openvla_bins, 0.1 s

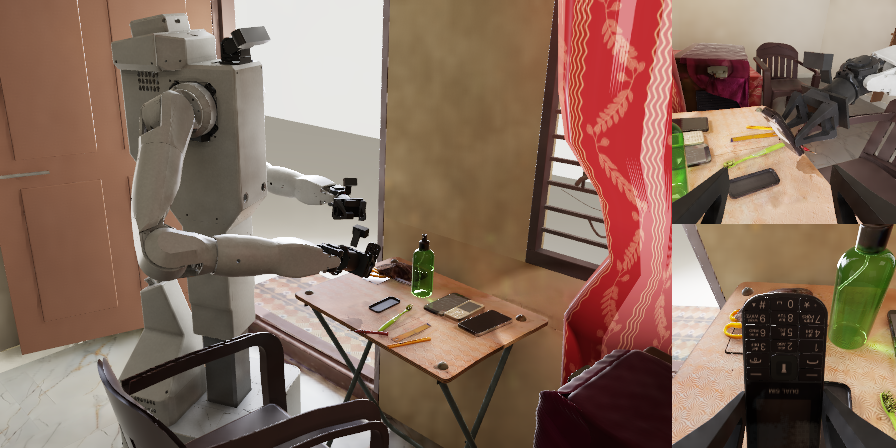R 89 115 1855, 52 11 85, 80 29 -52, 45. L 61 -24 2005, 26 34 -90, -96 -1 -28, 62. Camera 889, 0 -94 -34

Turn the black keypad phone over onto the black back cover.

130 132 127 117 126 136 98 125 125 137 135 118 125 176
